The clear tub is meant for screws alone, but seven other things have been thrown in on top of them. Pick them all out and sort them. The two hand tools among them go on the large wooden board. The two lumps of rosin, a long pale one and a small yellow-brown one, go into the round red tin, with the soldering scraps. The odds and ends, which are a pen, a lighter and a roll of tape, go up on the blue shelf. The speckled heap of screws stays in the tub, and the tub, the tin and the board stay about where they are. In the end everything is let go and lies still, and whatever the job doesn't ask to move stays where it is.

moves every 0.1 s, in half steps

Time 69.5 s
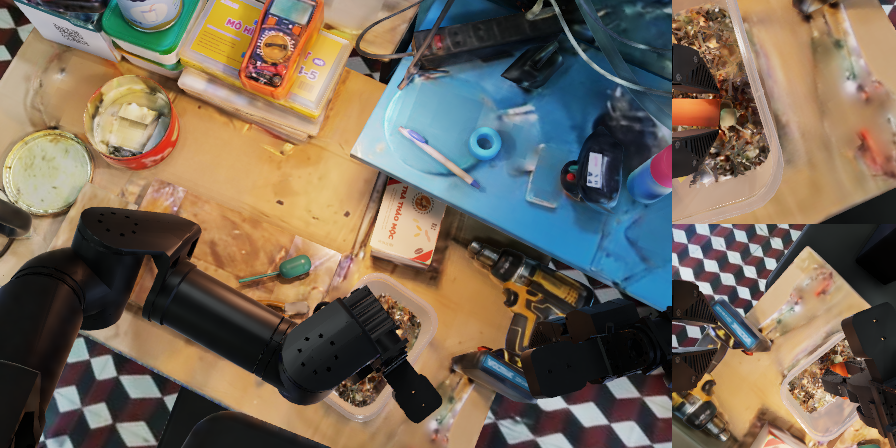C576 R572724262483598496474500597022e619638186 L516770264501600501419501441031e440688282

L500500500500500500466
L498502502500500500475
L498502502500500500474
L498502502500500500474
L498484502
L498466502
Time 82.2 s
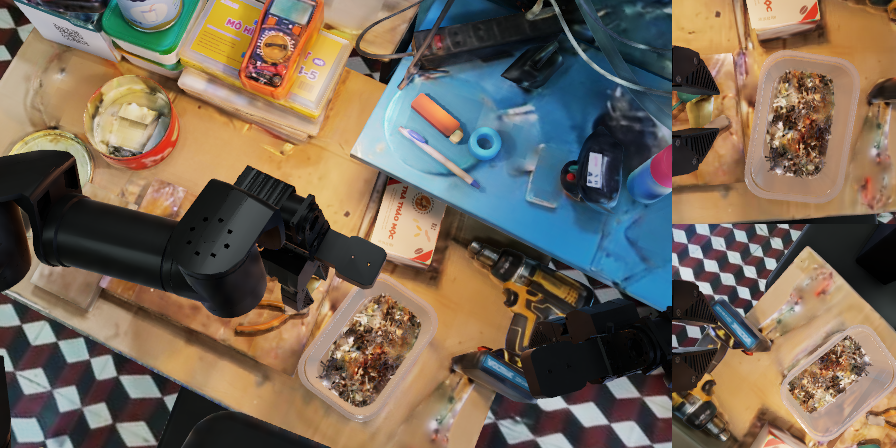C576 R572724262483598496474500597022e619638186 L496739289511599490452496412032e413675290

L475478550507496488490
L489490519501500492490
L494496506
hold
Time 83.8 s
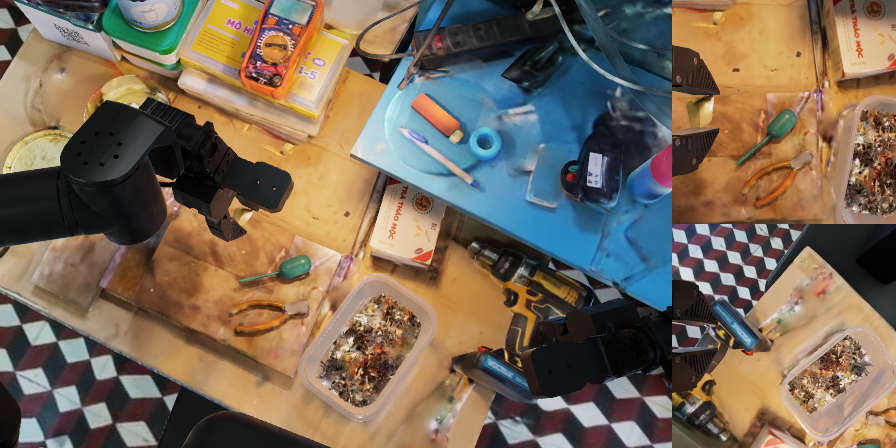C576 R572724262483598496474500597022e619638186 L470739314514599498457504410032e388664281

L400510591506492504490
L398510591506494504490e464476476
L398510593506492504490e473482480
L395512589506492504490
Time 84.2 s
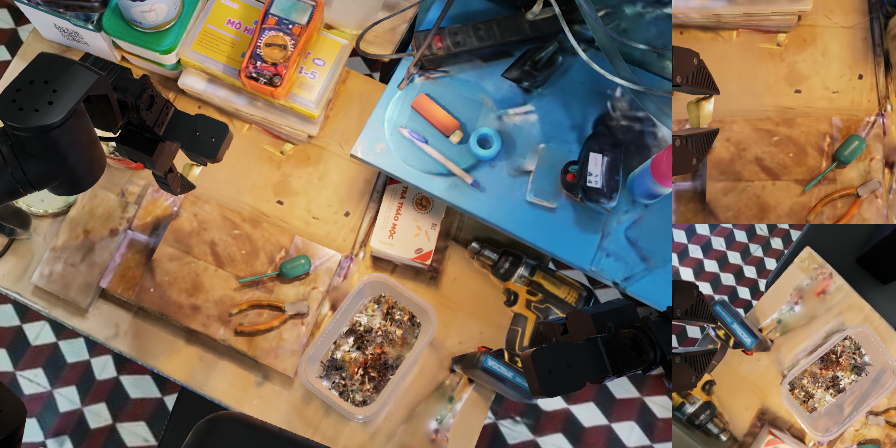C576 R572724262483598496474500597022e619638186 L453741330513599502459507409032e381659278

L398510591506492502490
L396510591506492504490
L396510593506490504490
L404506590508492503490
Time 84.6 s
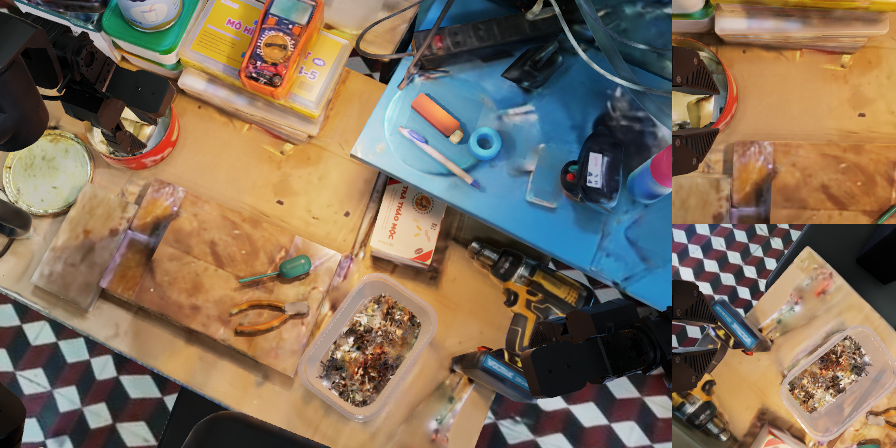C576 R572724262483598496474500597022e619638186 L430744349510599506463510408032e380656278

L411506584506492502490
L438504560504494502490e517518511
L457500541504496502490e514516507
L485502517
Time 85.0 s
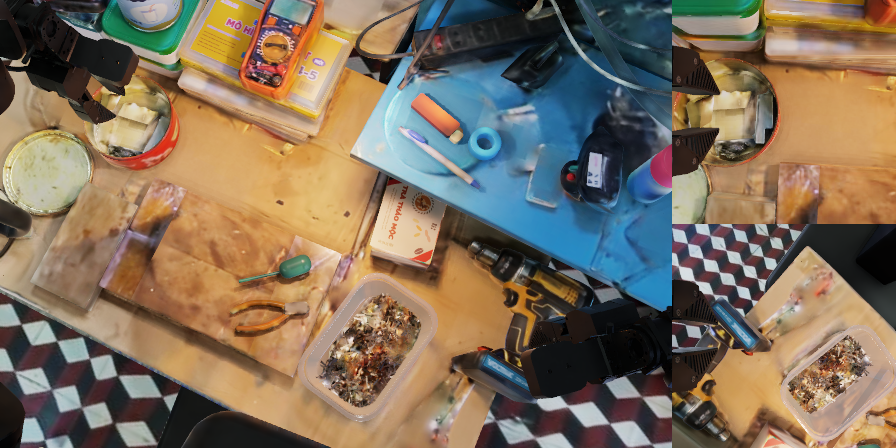C576 R572724262483598496474500597022e619638186 L420744359509599510465512407032e382658279

L492502507
hold
hold
hold
L500528500
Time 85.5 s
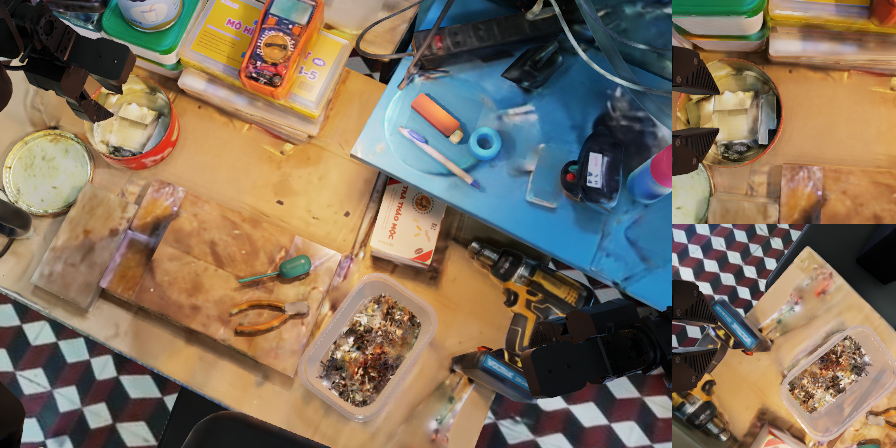C576 R572724262483598496474500597022e619638186 L419745360509599510466513407032e383659280

L498556500
L498580496
L496590494
L498586494
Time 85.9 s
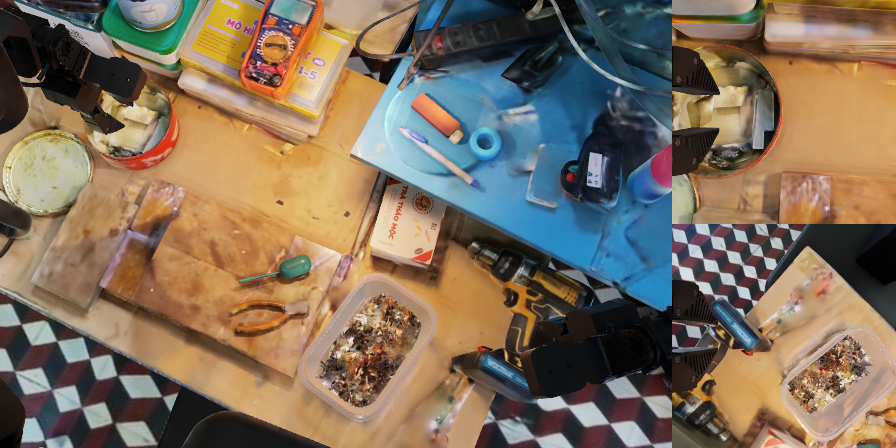C576 R572724262483598496474500597022e619638186 L419759361510599511465513407032e388665281

L496582494
L496560496
L496542498
L498518504
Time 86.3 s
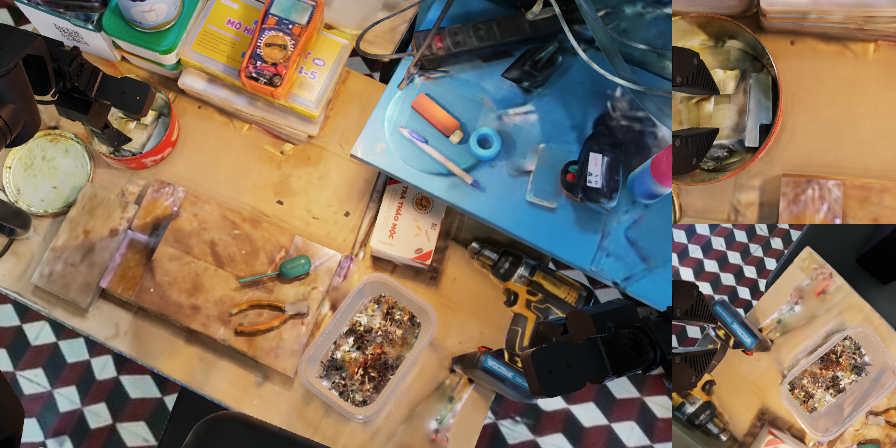C576 R572724262483598496474500597022e619638186 L418771360509599510466512407032e394669282

L500508502
hold
hold
L502500500500500500514
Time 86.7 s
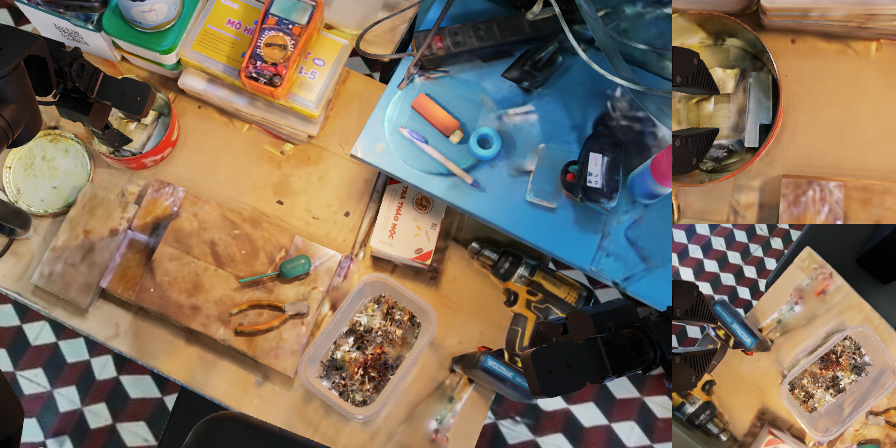C576 R572724262483598496474500597022e619638186 L418771360509599510466512407032e394670283

L502500500500500500511
L500500500500500500509
L500500500
hold
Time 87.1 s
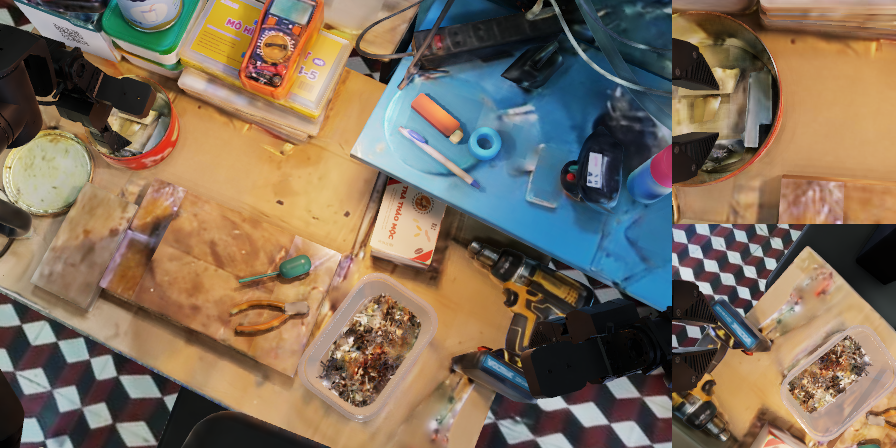C576 R572724262483598496474500597022e619638186 L418771360509599510466512407041e394670283

hold
hold
L500476502
L502452502
L500420502
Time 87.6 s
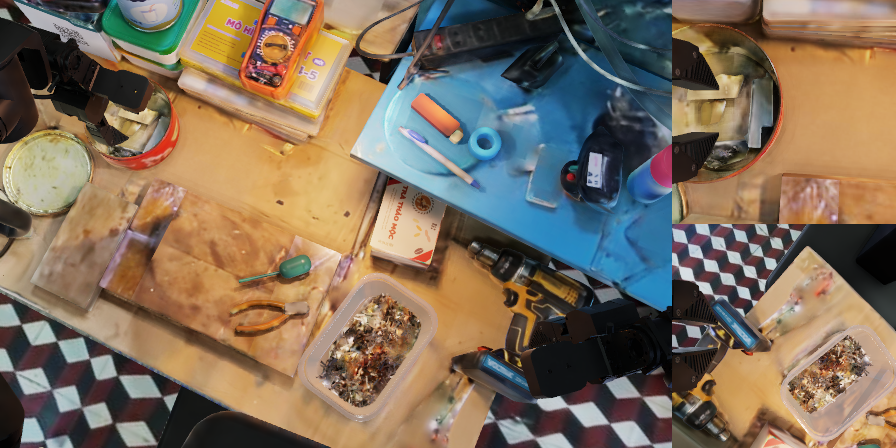C576 R572724262483598496474500597022e619638186 L418764360509599509466512407041e391667282

L502404500
L500398502492500507500
L502400500487500513500
L507422508491500511500
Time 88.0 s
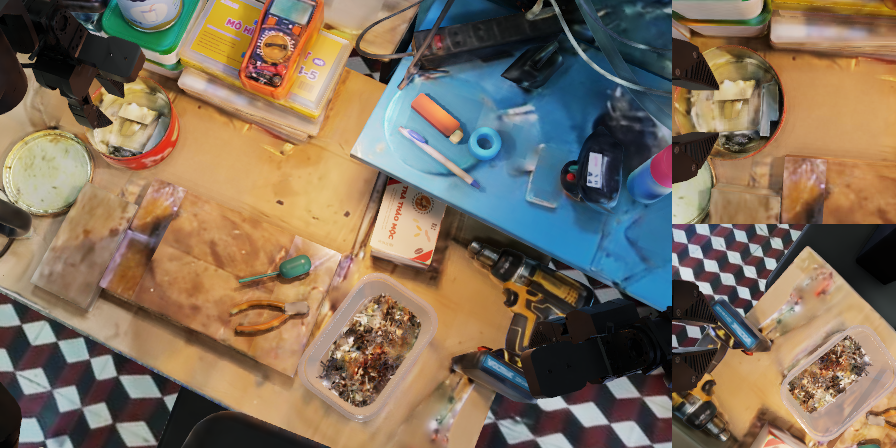C576 R572724262483598496474500597022e619638186 L418746359503600503466504406041e387661282

L505446508493500508500
L502478502494500504500
L502492504
L498500498
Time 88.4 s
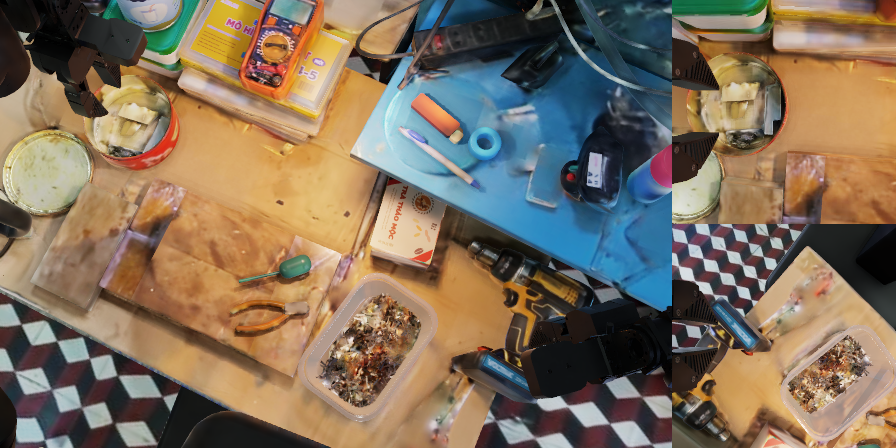C576 R572724262483598496474500597022e619638186 L418741360501600500466500406041e388660284

L500500498
hold
hold
hold
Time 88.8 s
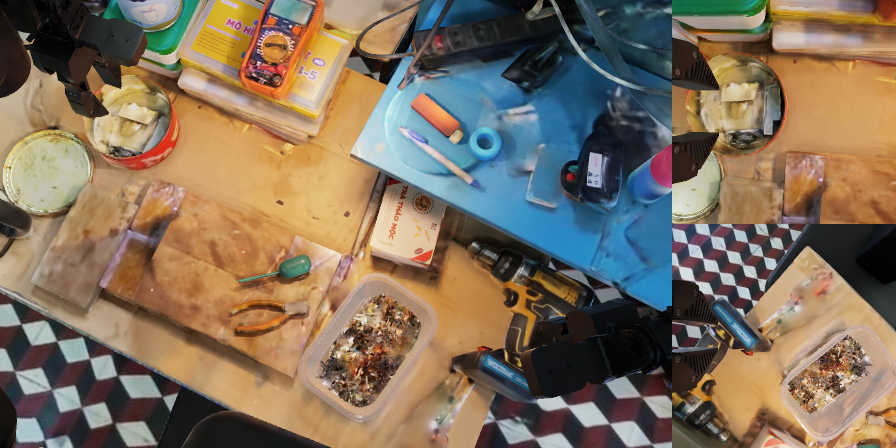C576 R572724262483598496474500597022e619638186 L418741360501600500466500406041e388660284

hold
hold
hold
hold
